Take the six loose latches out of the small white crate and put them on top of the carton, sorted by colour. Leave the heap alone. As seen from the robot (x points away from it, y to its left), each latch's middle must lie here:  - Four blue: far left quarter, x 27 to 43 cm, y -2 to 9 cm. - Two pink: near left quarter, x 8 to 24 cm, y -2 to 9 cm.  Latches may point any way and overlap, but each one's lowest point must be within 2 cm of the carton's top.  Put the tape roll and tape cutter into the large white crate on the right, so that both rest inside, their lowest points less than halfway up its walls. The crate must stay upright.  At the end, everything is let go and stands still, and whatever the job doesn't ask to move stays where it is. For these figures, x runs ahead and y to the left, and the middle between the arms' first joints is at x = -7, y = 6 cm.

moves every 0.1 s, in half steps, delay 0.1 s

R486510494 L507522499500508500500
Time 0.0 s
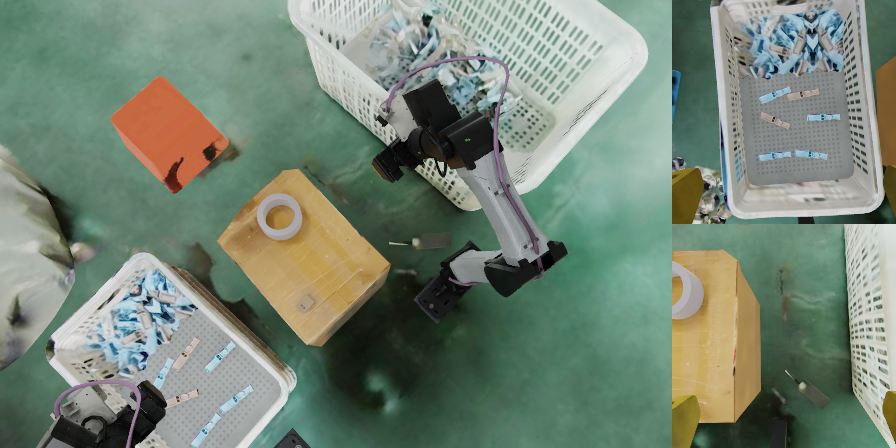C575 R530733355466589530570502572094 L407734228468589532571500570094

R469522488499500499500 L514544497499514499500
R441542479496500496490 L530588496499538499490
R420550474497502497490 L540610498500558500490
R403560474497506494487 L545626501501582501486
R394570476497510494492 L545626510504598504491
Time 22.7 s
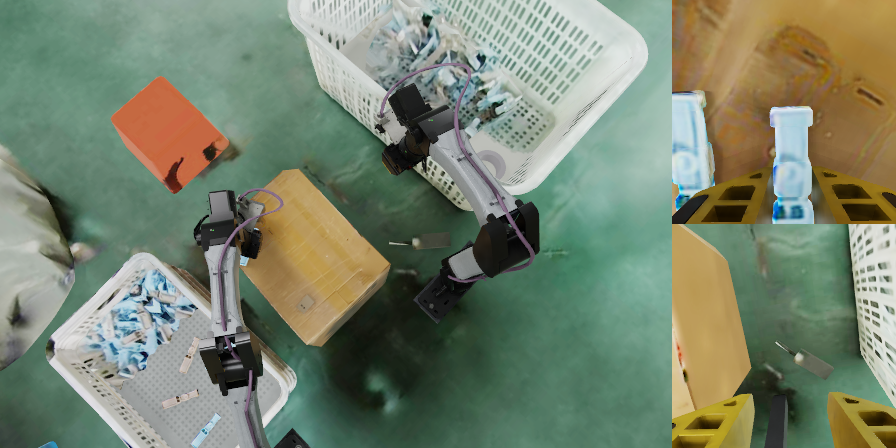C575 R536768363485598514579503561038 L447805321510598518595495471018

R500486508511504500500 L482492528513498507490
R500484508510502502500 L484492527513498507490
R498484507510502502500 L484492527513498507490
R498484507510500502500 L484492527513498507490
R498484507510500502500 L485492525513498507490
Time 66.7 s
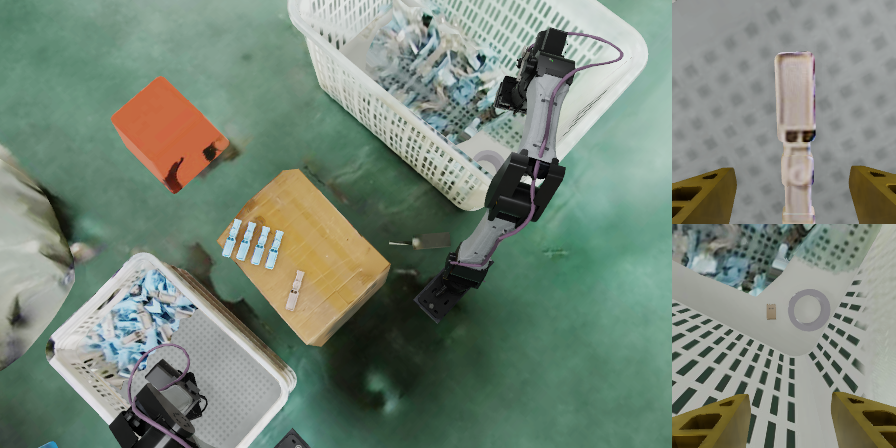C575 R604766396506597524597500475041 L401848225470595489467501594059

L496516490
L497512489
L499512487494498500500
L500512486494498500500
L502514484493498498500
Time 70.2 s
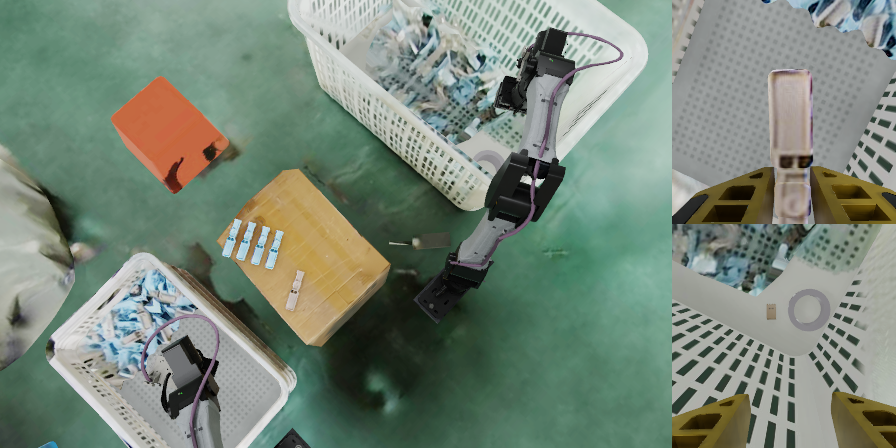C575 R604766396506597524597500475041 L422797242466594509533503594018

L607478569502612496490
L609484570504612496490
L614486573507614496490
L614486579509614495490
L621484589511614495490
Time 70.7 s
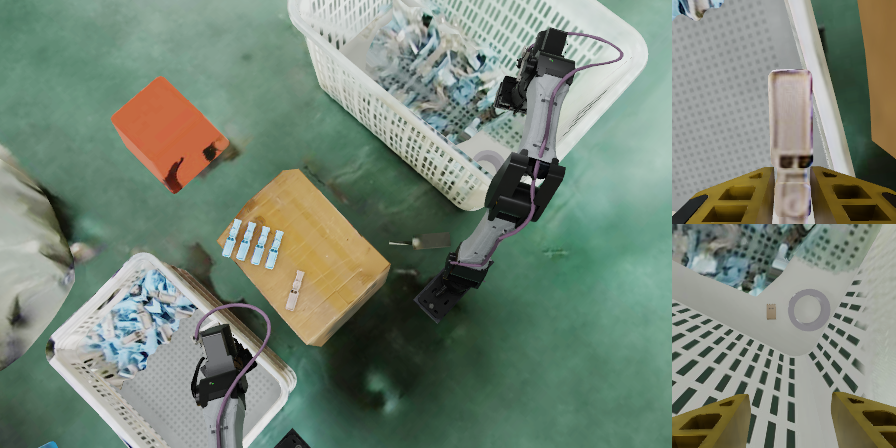C575 R604766396506597524597500475041 L442796252481596523586505551018

L627484598511614495490
L640482609513610493490
L650482614514604492490
L649490612514574492490
L639498605514544492490
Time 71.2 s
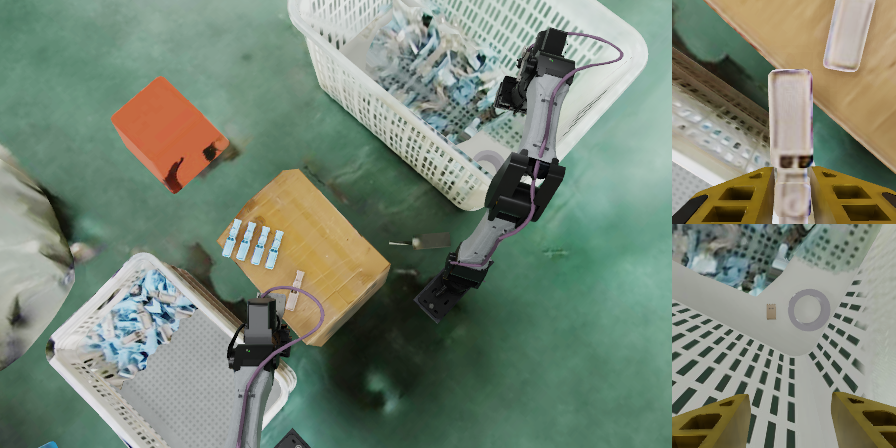C575 R604766396506597524597500475041 L467797268500597526599503486018

L607510586514520492490
L579518574513508490490
L547518558513500490490
L529516550513496490490
L520506544514498492490
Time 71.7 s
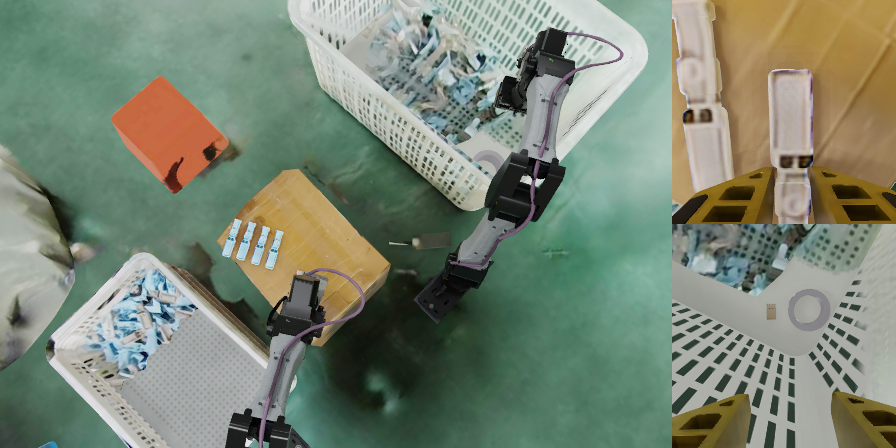C575 R604766396506597524597500475041 L484804279506596526595502470018

L516508537512498492490
L513504529510498493490
L512502521507500493490
L514502520507500493490
L514502520507500493490
L514502520507500493490
L514502520506500494490
L514502520506500494490
L514502520507500493490
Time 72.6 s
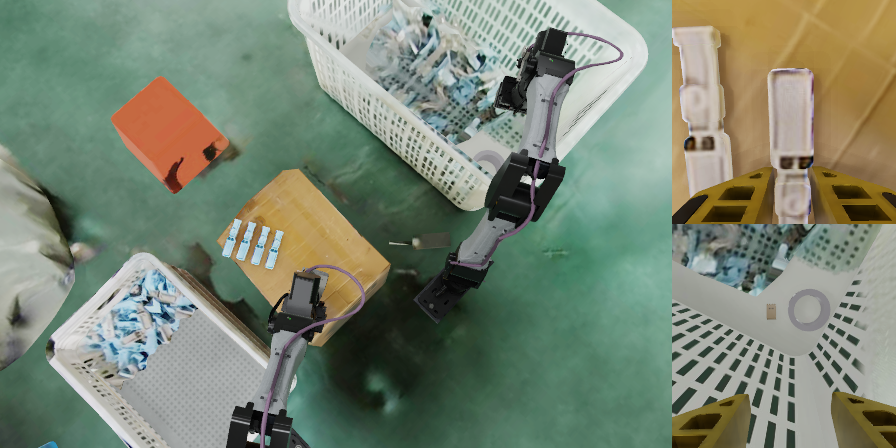C575 R604766396506597524597500475041 L484805282506596529596502471018

L512502519507500493490
L512502519507500493514
L512502519506500494512
L512502516506500494510
L500500500500500500500
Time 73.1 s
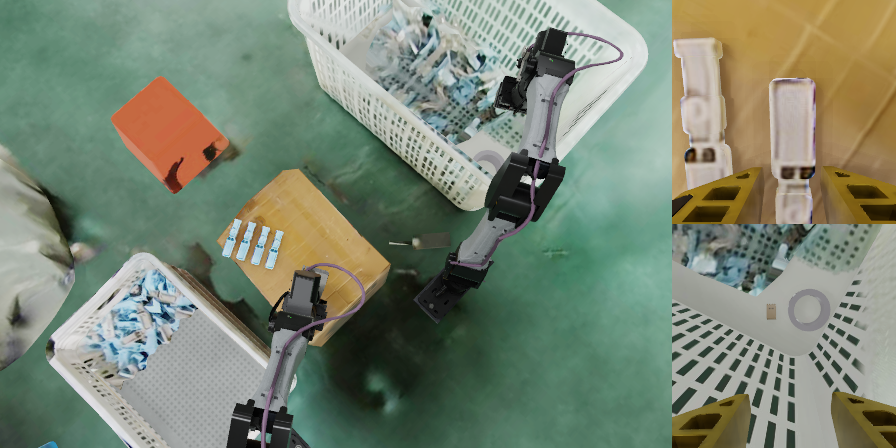C575 R604766396506597524597500475041 L485806283506595530596503472029

hold
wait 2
L497476489
L496454482
L476412457503504497519
L456370440510506496519
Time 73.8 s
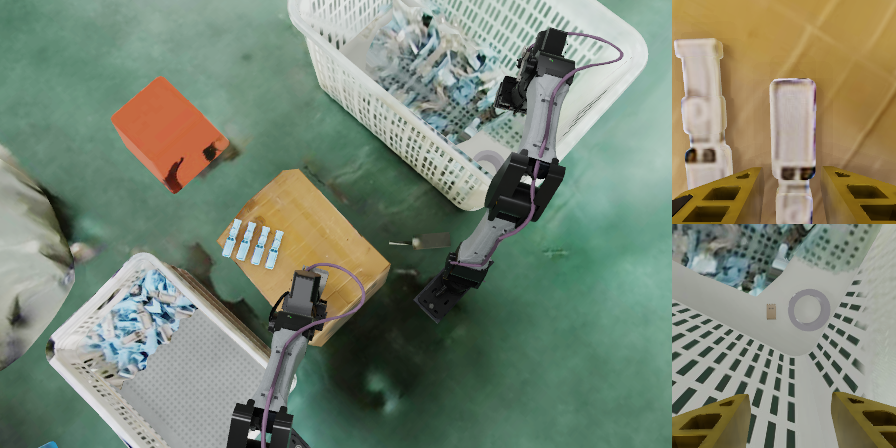C575 R604766396506597524597500475041 L484805282506595529596503472034

L437356428517510492523
L421374420519512491513
L438422424509514492507
L461458433500516494500
L491480456497518494500
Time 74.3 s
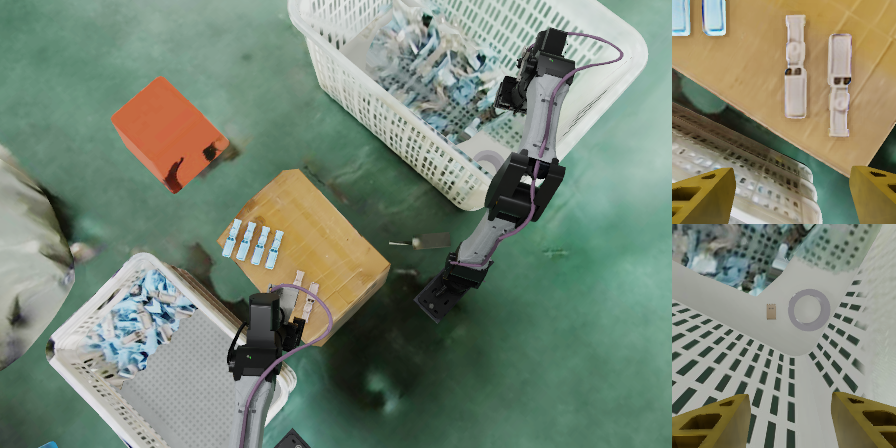C575 R604766396506597524597500475041 L469783272507591540596504474060

L506488469497516494500
L513488479500512494500
L509486483503508494500
L507484487503506494500
L507484487504506496500
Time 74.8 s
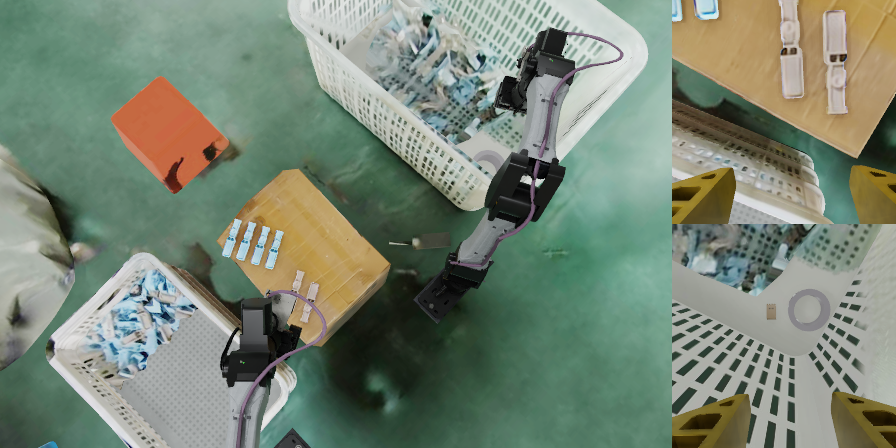C575 R604766396506597524597500475041 L469782269510592537595502469060

L506484492504504496500
L503490494
L500498497
hold
hold
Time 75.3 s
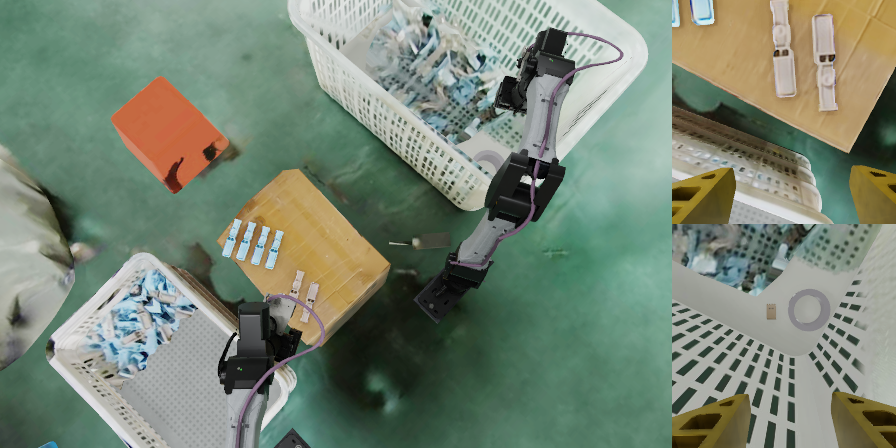C575 R604766396506597524597500475041 L470780268513591538594501467060

hold
hold
hold
hold
hold
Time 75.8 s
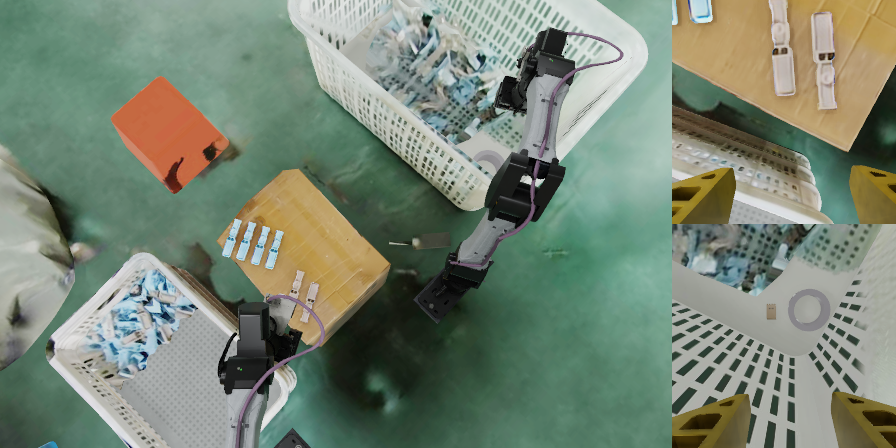C575 R604766396506597524597500475041 L470780268513592538594501467060

hold
hold
hold
hold
hold
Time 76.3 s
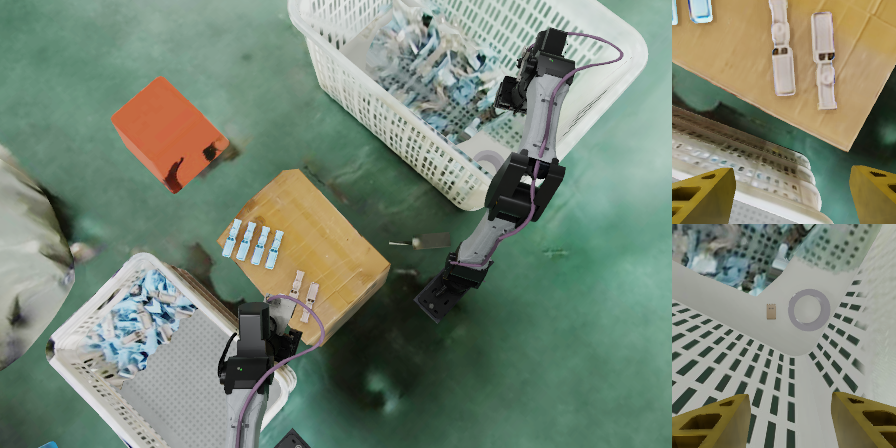C575 R604766396506597524597500475041 L470780268513592538594501467060

hold
hold
hold
hold
hold
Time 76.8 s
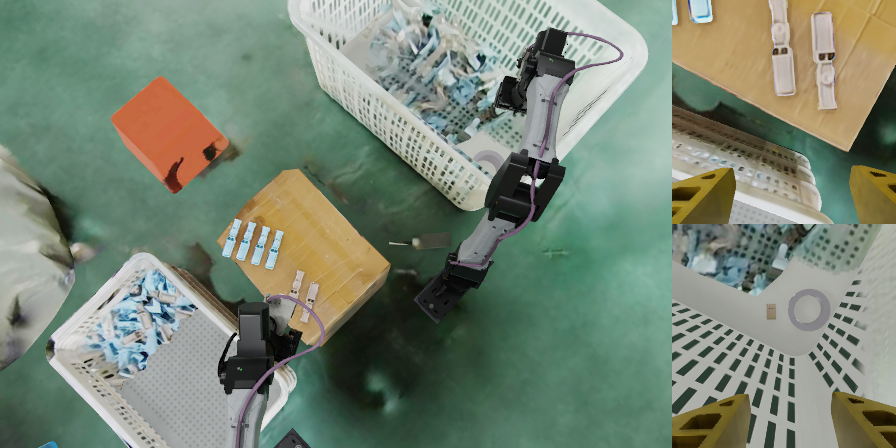C575 R604766396506597524597500475041 L470780268513592538594501467060

done
